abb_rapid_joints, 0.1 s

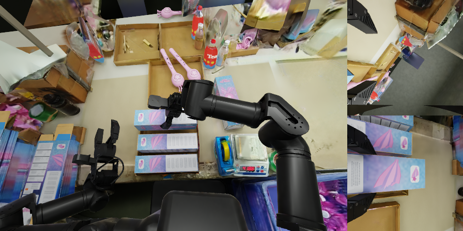R joints -86 -14 85 -91 -55 60 33, 439 148 153, -2 45 -89, 100 6 1, 85. L joints 91 82 27 -136 64 -69 46, 385 393 243, 98 18 -12, 22 -80 55, 108. Camera 162 18 909, 36 9 -93, 4 -100 -8
T_ROB_R: MoveAbsJ [-85.5,-14.2,84.8,-90.9,-55.4,60.5,33.0], vmax, fine, tool0;
T_ROB_R: g_MoveTo 85.1;
T_ROB_L: MoveAbsJ [91.4,82.4,26.7,-135.6,63.8,-69.0,45.9], vmax, fine, tool0;
T_ROB_L: g_MoveTo 107.8;

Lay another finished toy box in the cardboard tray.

T_ROB_R: MoveAbsJ [-83.5,-16.0,85.2,-92.0,-54.8,58.0,32.1], vmax, fine, tool0;
T_ROB_R: g_MoveTo 64.8;
